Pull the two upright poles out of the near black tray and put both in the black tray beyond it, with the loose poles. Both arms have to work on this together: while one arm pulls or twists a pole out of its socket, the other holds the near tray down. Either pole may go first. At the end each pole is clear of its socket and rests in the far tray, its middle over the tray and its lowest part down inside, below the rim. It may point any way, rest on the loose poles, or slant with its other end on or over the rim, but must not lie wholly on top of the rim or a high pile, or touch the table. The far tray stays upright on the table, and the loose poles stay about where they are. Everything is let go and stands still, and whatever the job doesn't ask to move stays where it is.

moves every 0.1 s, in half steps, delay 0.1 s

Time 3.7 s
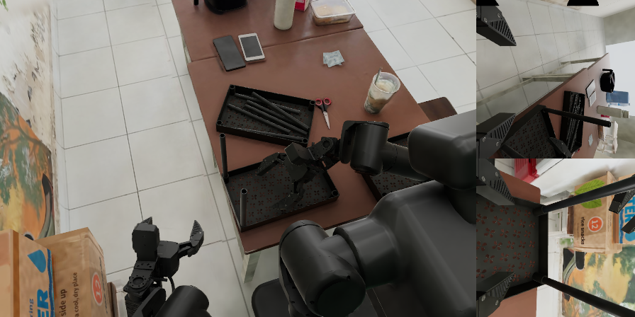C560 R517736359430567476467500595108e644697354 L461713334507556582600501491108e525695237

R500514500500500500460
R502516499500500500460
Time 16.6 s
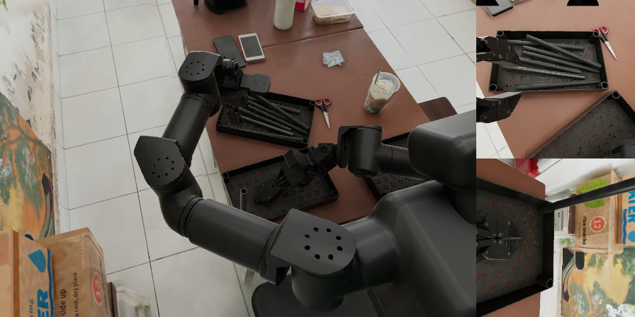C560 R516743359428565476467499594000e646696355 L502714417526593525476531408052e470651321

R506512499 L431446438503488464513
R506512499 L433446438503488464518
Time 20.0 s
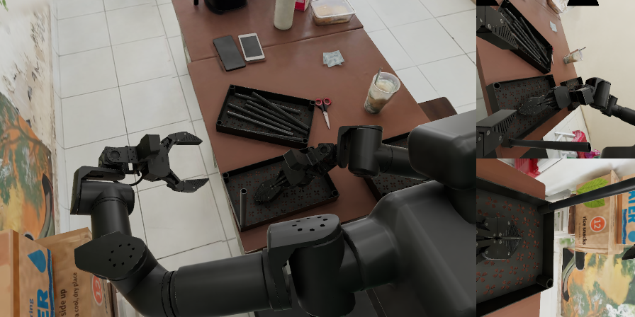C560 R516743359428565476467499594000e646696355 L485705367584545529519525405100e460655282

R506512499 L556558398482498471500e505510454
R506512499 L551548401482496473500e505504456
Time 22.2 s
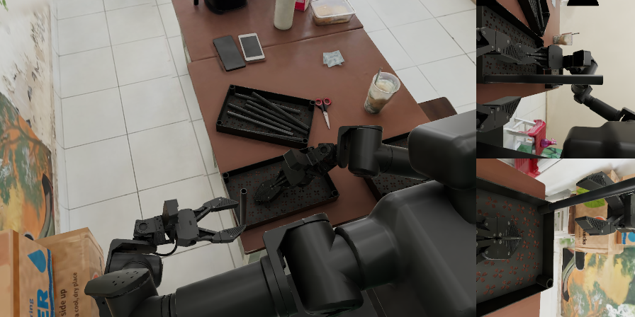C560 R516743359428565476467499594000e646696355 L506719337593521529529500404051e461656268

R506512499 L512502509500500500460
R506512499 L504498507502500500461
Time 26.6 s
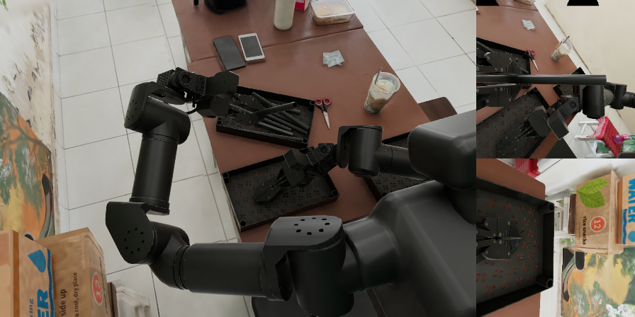C560 R516743359428565476467499594000e646696355 L516685395571567521487542410015e466663303

R506512499 L496566565505494522490e527524548
R506512499 L499572572506494524490e532524553
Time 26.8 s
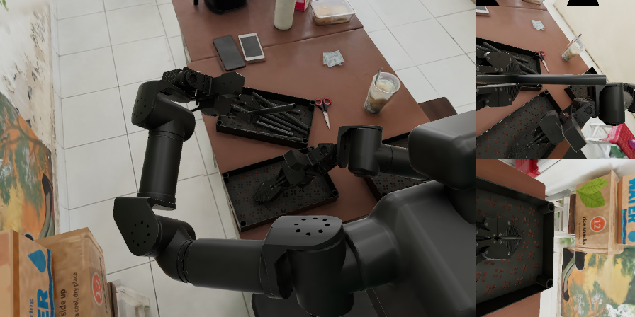C560 R516743359428565476467499594000e646696355 L516692401564573524485543411015e468665307

R506512499 L498576574506496526490e538524557
R508512500 L503576573505496528490e543522558
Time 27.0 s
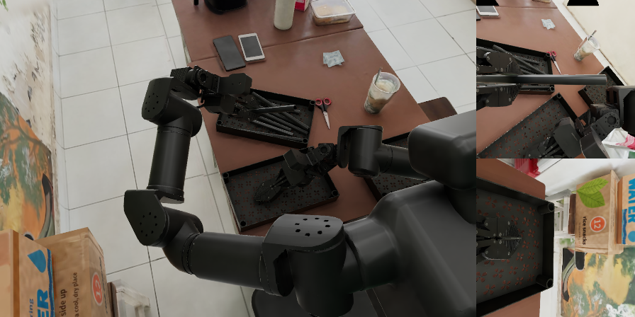C560 R516743359428565476467499594000e646696355 L515699407558577527483543411015e471667311

R508512500 L503574573505496532490e547520559
R506512499 L506570569505498532490e551518560
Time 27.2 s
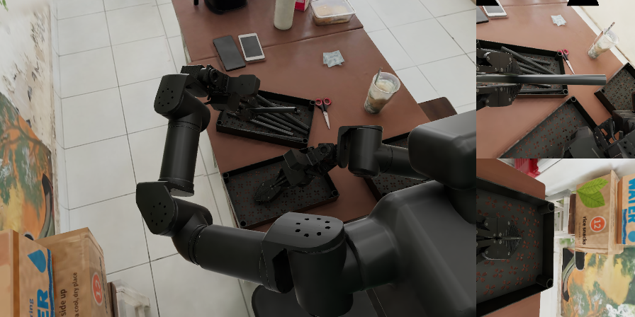C560 R516743359428565476467499594000e646696355 L515709416545584529478542412015e477670318

R506512499 L510564566505500532490e554514558
R506512499 L509558562502500533490e555510555
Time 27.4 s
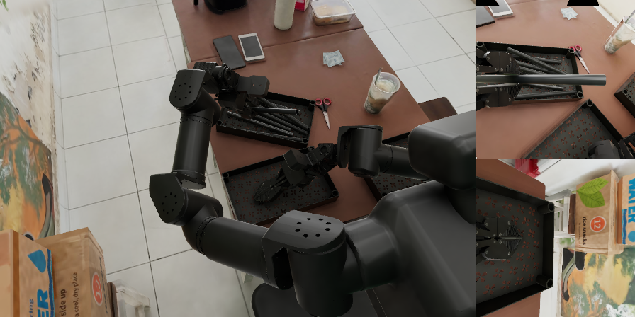C560 R516743359428565476467499594000e646696355 L515716423534589531473541413015e482672324

R506512499 L513550557503500532490e553506552
R508512500 L514542553505502530490e551504545
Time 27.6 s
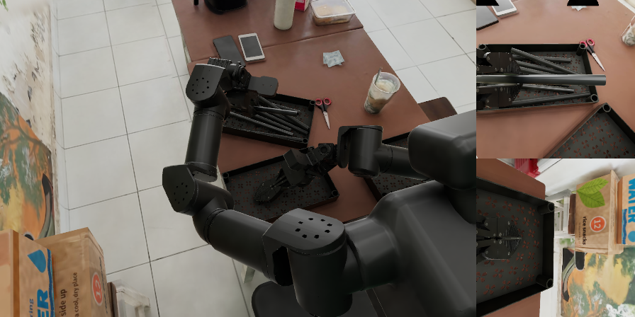C560 R516743359428565476467499594000e646696355 L516722429523592532469538413015e488673329

R508512500 L511536546503504530490e550502541
R506512499 L513526538504504528490e547500536
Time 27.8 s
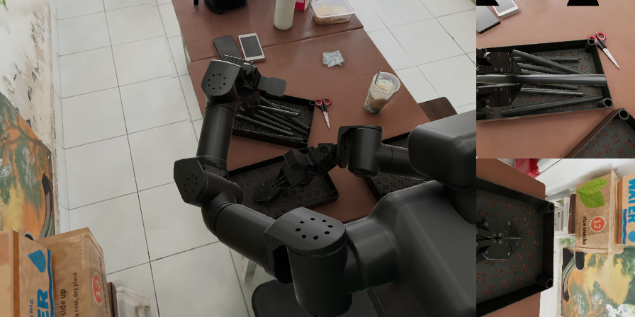C560 R516743359428565476467499594000e646696355 L516725433515593533465536414015e491673332

R506512499 L510518533503504523490e540498528
R506512499 L510514527502502519490e534498523
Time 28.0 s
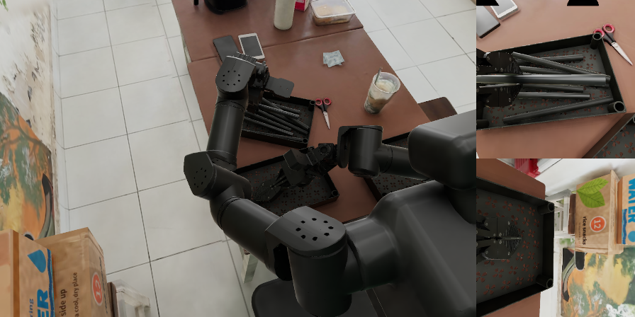C560 R516743359428565476467499594000e646696355 L517728436507594533460533415015e496673336

R506512499 L507508520503502513490e525498516
R506512499 L505504512502502507490e513500507
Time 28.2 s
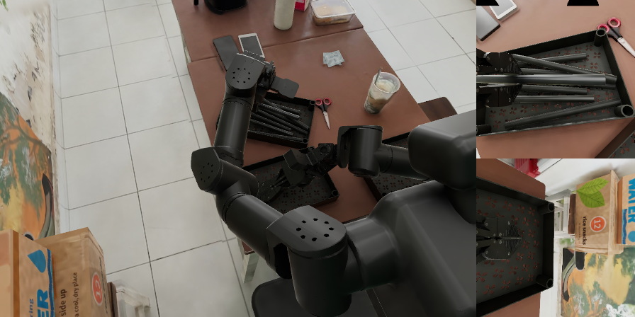C560 R516743359428565476467499594000e646696355 L518729439500594534456531416015e499673338

R508512500 L503502505e505498503
R506512499
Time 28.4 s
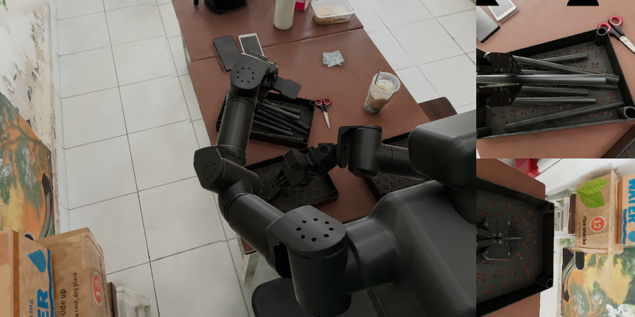C560 R516743359428565476467499594000e646696355 L518730440499594534456531416015e500673339

R506512499 L501498502
R506512499
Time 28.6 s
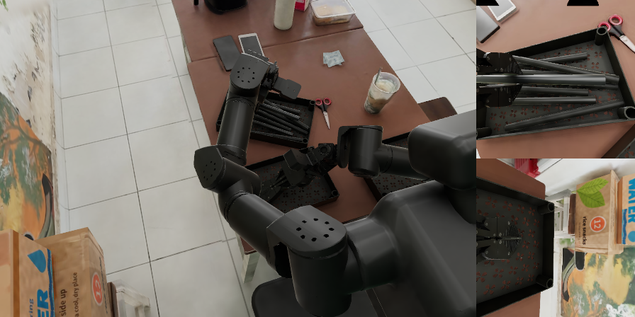C560 R516743359428565476467499594000e646696355 L518730440499594535456531416015e500673339

R506512499
R508512500
R508512500
R506512499
R506512499
R506512499 L501508502
R506512499 L501520502
R508512500 L500526500
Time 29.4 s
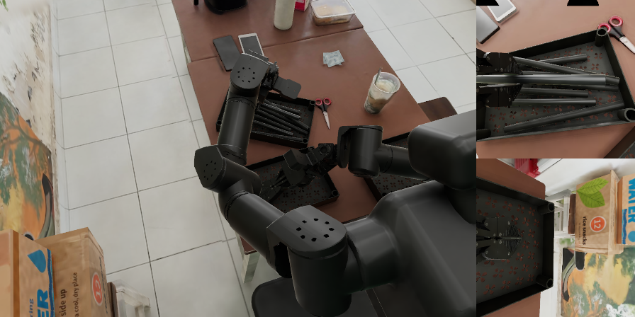C560 R516743359428565476467499594000e646696355 L519731441500594535456531416015e501673339

R508512500 L499530498
R506512499 L499532496
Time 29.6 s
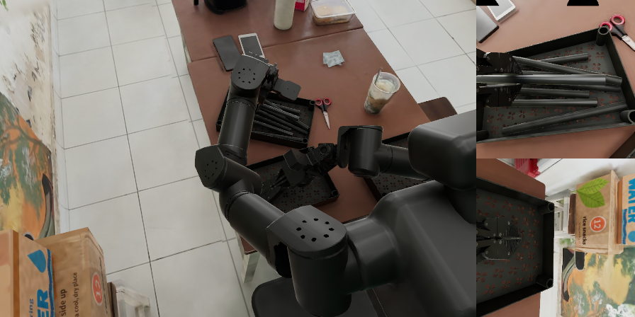C560 R516743359428565476467499594000e646696355 L519732441499593536456532416015e501673339

R506512499 L501534494
R506512499 L502536492
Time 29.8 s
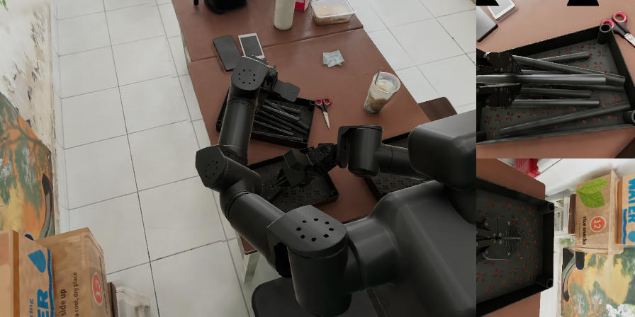C560 R516743359428565476467499594000e646696355 L518735441499593536456532416015e501673339

R506512499 L502536492
R508512500e502494509 L500526492498500501514
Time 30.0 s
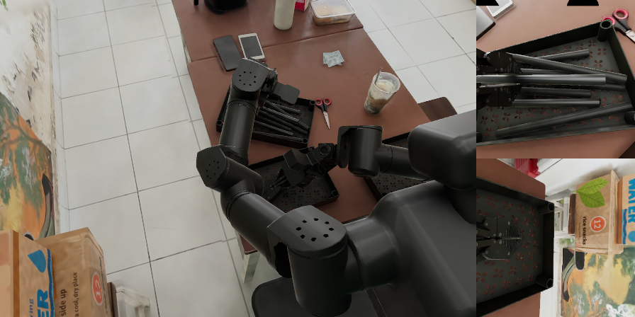C560 R516743359428565476467499594000e646696355 L518737441499593536456532416015e502674339

R508512500e502494509 L502516492498500501508
R508512500 L501510494498500500506
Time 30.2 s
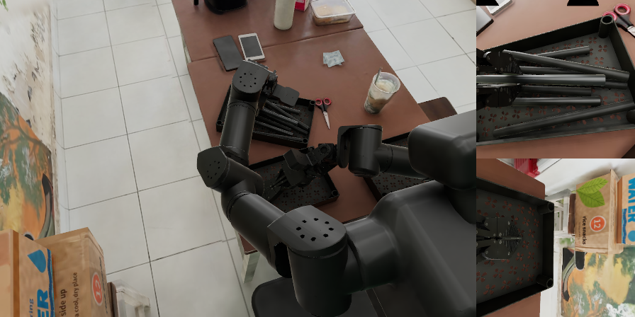C560 R516743359428565476467499594000e646695356 L518738441499593536456531416018e502674339

R506512499 L501510494e494496499
R506512499 L501510494
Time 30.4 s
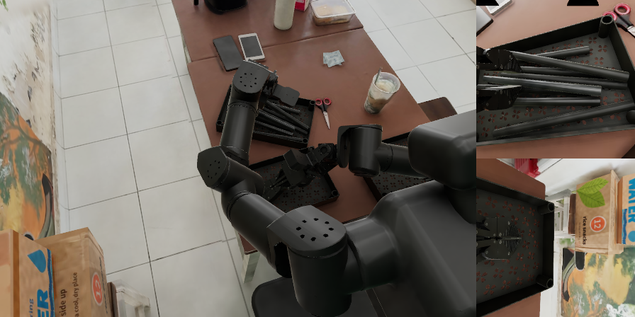C560 R516743359428565476467499594000e646695356 L520739441500594535456531416022e502674339

R506512499 L493504496
R506512499 L494496501500500502506
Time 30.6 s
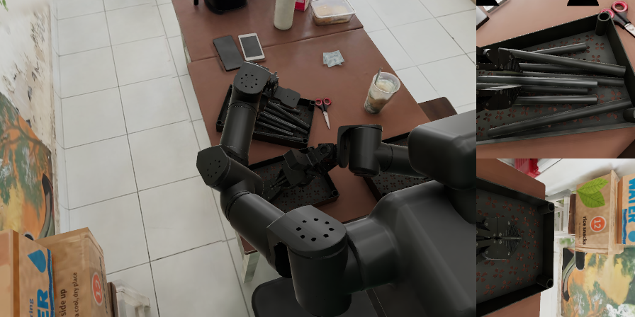C560 R516743359428565476467499594000e646695356 L519740440499594535456531416022e502674339

R506512499 L496496499500500502506
R516500504 L498484493500500500507
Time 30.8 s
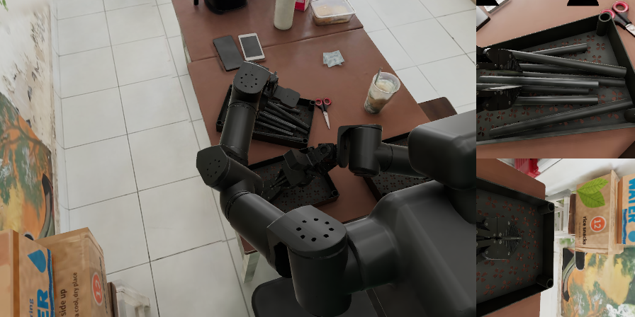C560 R516743359428565476467499594000e646695357 L519739441499594535456531416026e501674339

R525490506 L499472487
R538466513 L497454479500498500507
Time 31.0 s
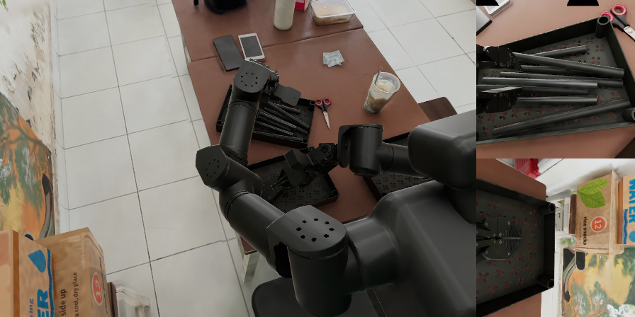C560 R518743359429567476467499594000e648694357 L519735440499594535456531416029e500674338

R543444517 L499442469498500500506
R548418522501500502530 L502422466500500500524
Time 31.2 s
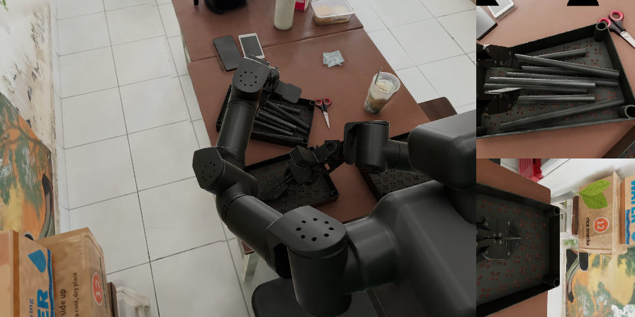C560 R523739360430567475467500594000e652693358 L519729437499594535456531416033e498674337

R558406524501500502530 L499408461500500500522
R552412525501500502540 L503416464500502500531
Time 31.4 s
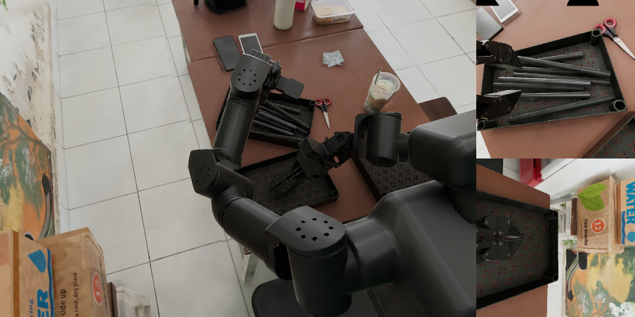C560 R530730362430567475467501594020e656691360 L519719433499594534456530416049e495673335

R542426523501500502540 L499430471500500500521e467480490
R522456512501500502530 L500462484500500500513e475482494
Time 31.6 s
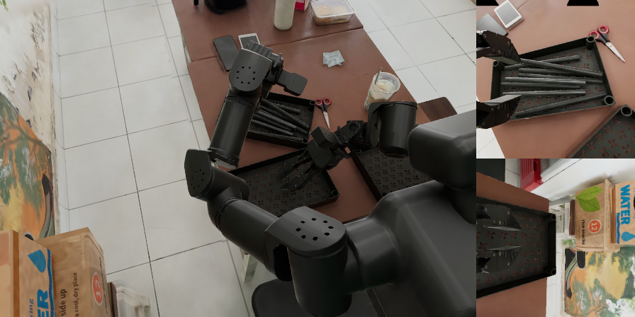C560 R533725364430567475467501594036e659690362 L520714431499594534456531416061e493673334

R504480507501500502517 L495484497501500502505
R498494500501500502507 L499502498
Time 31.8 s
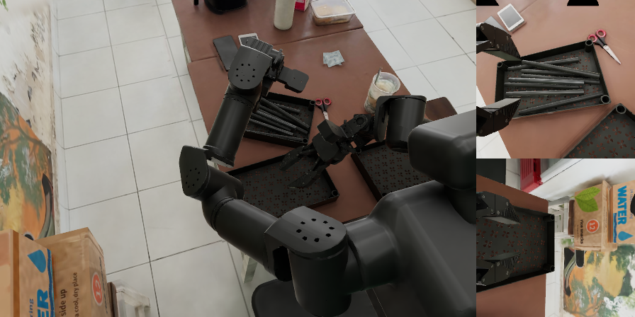C560 R535722365430567476467500595057e661688362 L520710430499594535456531416069e491671334

R497494497 L497504497
R499494498 L497504497
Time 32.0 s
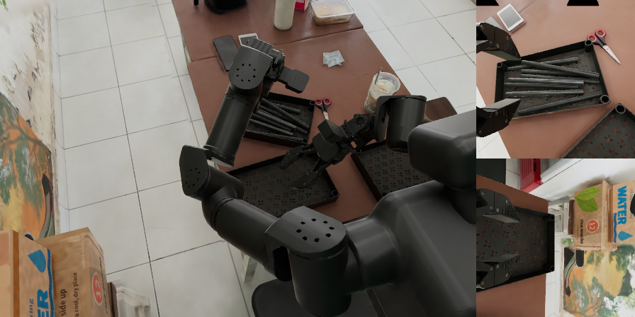C560 R535722366430567476467500595059e661688362 L520710430499594535456531416069e491671334

R499496498 L497504497
R499496498 L497504497
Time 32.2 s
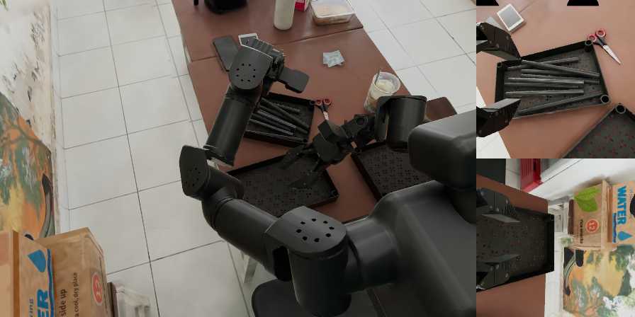C560 R535722365430567476467500595059e661688362 L519710430499594535456531416070e491671334

R497496497 L497504497
R496494499
R498494500
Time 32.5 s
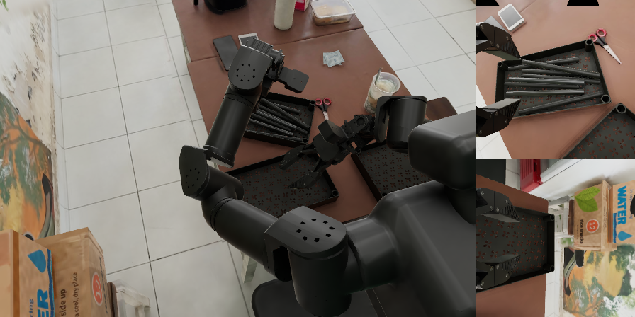C560 R535722365430567476468500595059e661688362 L519710430499594535456531416070e491671334

R496494499
R496496499
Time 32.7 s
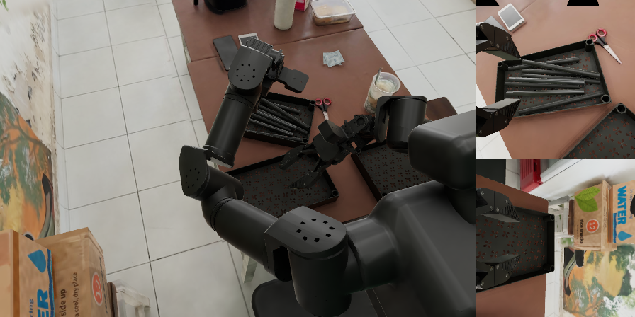C560 R535722365430567476468500595059e661688362 L519710430499594535456531416070e491671334

R496496499
R498494500
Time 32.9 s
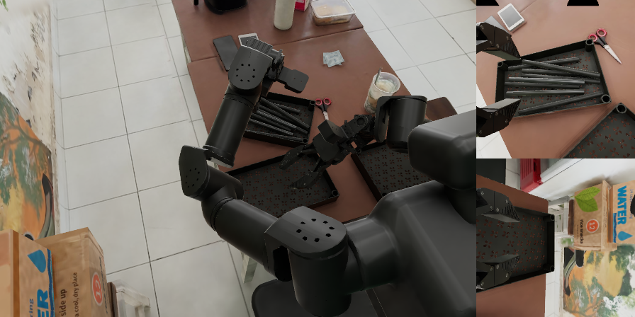C560 R535722365430567476468500595059e661688362 L519710430499594535456531416070e491671334

R498494500
R496496499
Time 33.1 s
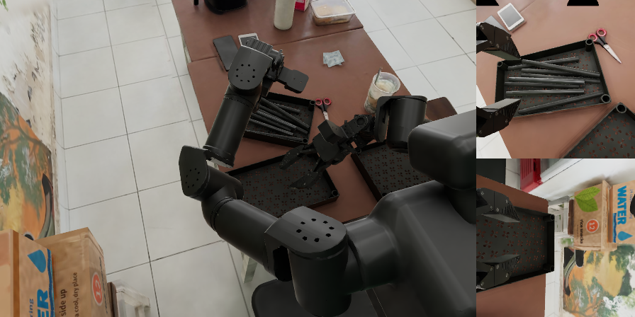C560 R535722365430567476468500595059e661688362 L519710430499594535456531416070e491671334

R497496497
R498494500
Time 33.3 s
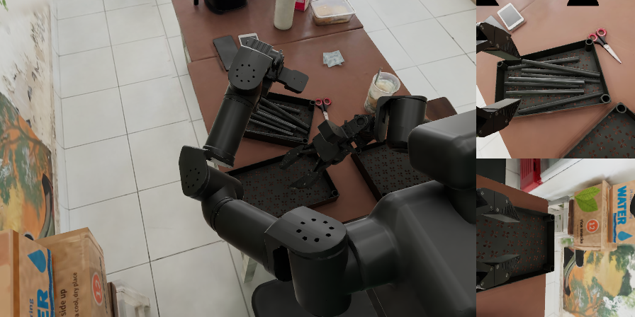C560 R535722365430567476468500595059e661688362 L519710430499594535456531416070e491671334

R498494500
R496496499
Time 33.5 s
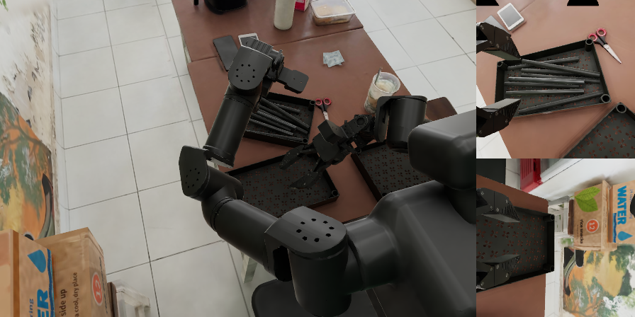C560 R535722365430567476468500595059e661688362 L519710430499594535456531416070e491671334

R497496497
R498494500
R498496500
R496496499
R496496499
R498496500
R498496500
R498494500
R498496500
R496496499
R498496500
R498496500
R498496500
R498496500
R498496500
done
